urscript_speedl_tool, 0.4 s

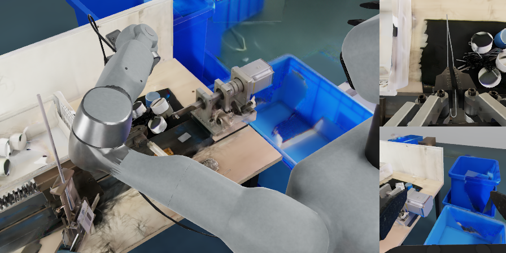R 449 685 1088, -81 27 52, 54 1 84, 100. L -202 898 966, -26 91 31, 77 0 64, 5. Camera 1077, 0 72 69, 100 0 0

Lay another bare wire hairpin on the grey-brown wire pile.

speedl(in_tool([0.000, 0.000, 0.000, 0.00, 0.00, 0.00]), a=5) # right
rq_move(0) # right
speedl(in_tool([-0.070, 0.016, -0.079, -0.01, 0.00, 0.05]), a=5) # left
rq_move(255) # left
